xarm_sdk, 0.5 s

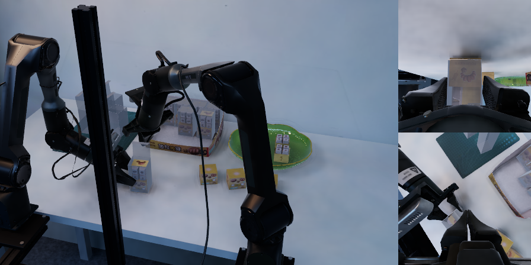R 268 70 127, 20 31 -93, 83 -56 -1, 0. L 218 85 42, 7 -87 -49, 100 9 -1, 47. Camera -732 -358 803, 82 23 -52, 26 -96 0
right.set_servo_cartesian([267.9, 70.1, 126.6, -179.1, -21.6, 55.3])
right.set_gripper_position(0)
left.set_servo_cartesian([217.7, 84.6, 42.0, -178.9, 60.6, 96.0])
left.set_gripper_position(399)

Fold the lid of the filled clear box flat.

right.set_servo_cartesian([235.0, 68.8, 127.2, -179.4, -22.6, 54.8])
left.set_servo_cartesian([218.5, 85.2, 41.6, -178.4, 60.7, 96.8])
left.set_gripper_position(312)
